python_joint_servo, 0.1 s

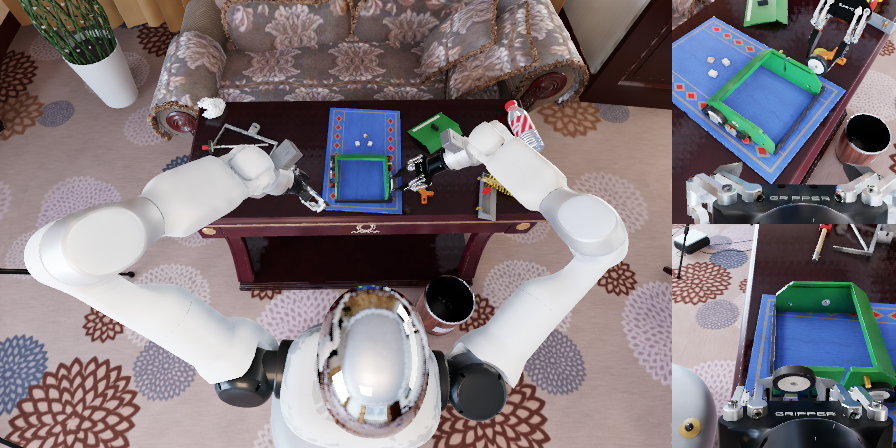R joints -126 -52 72 72 78 5 -63, 566 -103 77, -1 70 -72, 100 6 4, 45. L joints 82 60 -44 -115 -119 19 21, 470 113 160, 36 -45 -82, -79 -61 0, 103. Camera -84 43 1054, 46 2 -89, 6 -100 1
right.servo_j([-2.204, -0.909, 1.252, 1.260, 1.366, 0.095, -1.098])
right.gripper.move(0.045)
left.servo_j([1.437, 1.050, -0.764, -2.012, -2.075, 0.323, 0.370])
left.gripper.move(0.103)

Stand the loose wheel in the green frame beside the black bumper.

right.servo_j([-2.221, -0.907, 1.254, 1.260, 1.373, 0.105, -1.090])
right.gripper.move(0.000)
